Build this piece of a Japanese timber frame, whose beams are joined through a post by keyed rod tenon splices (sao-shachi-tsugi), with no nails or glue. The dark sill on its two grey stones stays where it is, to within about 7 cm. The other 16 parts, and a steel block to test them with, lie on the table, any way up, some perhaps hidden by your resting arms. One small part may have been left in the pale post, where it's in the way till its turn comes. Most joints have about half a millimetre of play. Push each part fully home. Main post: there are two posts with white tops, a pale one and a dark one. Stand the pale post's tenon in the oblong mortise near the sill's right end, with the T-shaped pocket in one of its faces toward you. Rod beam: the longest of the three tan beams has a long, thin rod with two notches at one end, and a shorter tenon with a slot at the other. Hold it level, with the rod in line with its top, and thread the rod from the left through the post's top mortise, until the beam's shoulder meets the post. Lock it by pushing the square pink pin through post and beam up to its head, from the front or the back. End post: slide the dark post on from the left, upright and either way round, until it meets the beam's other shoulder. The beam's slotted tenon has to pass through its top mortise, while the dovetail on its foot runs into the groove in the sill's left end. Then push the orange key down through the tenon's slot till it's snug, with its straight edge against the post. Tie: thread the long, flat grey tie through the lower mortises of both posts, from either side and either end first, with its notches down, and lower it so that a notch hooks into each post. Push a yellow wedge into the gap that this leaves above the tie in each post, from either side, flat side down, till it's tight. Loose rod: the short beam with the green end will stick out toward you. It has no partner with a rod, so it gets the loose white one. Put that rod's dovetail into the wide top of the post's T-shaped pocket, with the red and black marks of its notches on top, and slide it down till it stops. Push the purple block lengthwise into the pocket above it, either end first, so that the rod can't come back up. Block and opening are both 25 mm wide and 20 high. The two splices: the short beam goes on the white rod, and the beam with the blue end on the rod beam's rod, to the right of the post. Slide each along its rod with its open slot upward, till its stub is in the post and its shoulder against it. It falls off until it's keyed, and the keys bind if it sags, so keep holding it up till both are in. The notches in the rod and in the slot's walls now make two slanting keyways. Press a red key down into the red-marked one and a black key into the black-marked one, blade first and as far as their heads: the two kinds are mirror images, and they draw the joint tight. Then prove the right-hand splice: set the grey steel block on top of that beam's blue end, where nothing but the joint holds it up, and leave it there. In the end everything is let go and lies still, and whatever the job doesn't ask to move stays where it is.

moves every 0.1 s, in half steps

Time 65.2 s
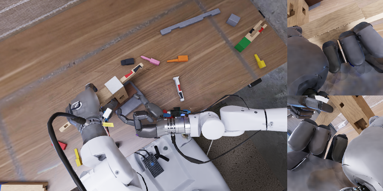C578 R486661279433497574574504567062e625610254 L467645279514597521415500553056e464625163

L492456489
L484432493508498500507
L480420494514496499507
L479420496527494494518
